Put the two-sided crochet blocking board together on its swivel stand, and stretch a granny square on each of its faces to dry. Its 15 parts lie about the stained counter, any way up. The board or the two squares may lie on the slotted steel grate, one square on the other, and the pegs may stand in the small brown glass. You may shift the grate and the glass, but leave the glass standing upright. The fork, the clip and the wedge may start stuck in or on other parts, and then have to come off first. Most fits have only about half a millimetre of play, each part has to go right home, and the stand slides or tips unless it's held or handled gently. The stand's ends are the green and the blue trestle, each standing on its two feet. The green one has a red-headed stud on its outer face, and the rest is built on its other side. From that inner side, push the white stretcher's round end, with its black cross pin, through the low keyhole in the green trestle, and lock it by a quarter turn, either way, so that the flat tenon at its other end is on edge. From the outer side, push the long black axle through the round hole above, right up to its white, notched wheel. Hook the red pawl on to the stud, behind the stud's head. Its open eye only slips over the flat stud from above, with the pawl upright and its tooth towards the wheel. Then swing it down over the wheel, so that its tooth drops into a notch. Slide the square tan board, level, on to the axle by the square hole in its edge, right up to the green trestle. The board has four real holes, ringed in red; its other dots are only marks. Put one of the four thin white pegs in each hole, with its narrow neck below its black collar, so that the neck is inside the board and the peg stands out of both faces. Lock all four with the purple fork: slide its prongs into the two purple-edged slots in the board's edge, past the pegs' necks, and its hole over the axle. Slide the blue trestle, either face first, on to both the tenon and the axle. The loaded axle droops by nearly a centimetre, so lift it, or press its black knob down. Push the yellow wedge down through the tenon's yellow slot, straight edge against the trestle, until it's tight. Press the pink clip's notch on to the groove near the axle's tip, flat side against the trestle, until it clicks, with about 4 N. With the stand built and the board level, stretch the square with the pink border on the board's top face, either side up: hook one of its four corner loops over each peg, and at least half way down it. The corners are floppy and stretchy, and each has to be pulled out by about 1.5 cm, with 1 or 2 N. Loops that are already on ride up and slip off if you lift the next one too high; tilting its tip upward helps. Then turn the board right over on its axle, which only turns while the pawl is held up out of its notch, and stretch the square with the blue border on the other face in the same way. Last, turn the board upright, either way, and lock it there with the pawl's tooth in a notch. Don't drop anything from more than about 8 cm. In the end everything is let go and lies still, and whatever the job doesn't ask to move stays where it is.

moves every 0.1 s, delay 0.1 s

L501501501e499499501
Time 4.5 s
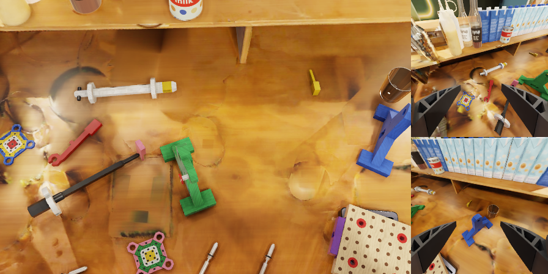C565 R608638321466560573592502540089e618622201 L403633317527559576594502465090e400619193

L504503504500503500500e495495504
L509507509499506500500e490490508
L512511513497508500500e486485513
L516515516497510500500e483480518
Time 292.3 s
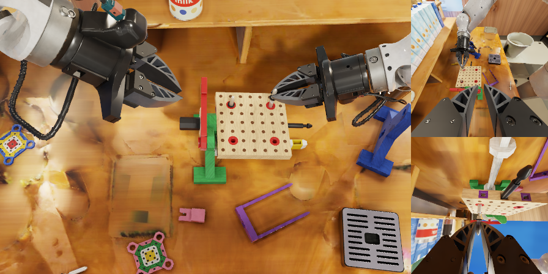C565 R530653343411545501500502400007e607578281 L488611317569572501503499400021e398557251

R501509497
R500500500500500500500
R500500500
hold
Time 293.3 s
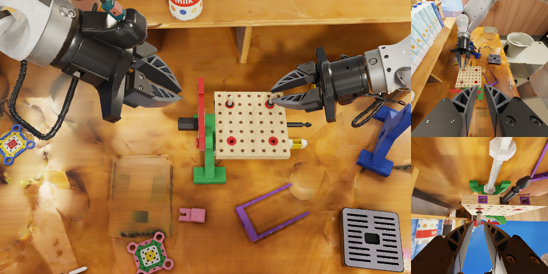C565 R530653343411545500500502400021e606579282 L488611317569572501503499400021e398557251

hold
hold
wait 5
R504497500
R507496500
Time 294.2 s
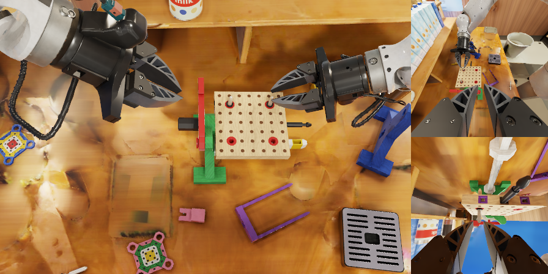C565 R530653343411545500501502400021e607579281 L488611317569572501503499400021e398557251

R509496500
R508497500
R507497501
R507498501
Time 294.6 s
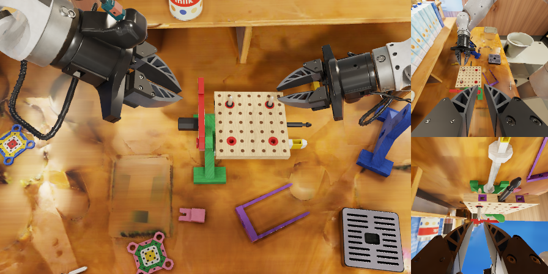C565 R533651343411545500501502400021e608578280 L488611317569572501503499400021e398557251

R506498501
R504498500
R504498500
R505499499
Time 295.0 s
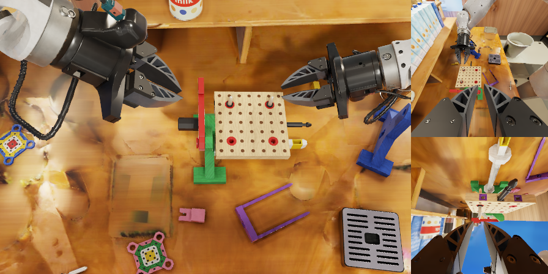C565 R535650343411545500501502400021e608578280 L488611317569572501503499400021e398557251

R505499500
R505498500
R505498500
R506498500
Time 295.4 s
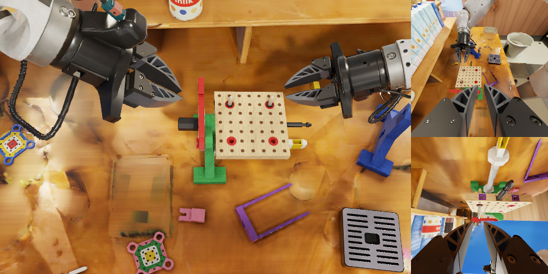C565 R536650343411545500501502400021e609578279 L488611317569572501503499400021e398557251

R506498500
R505498501
R505498500
R505499500
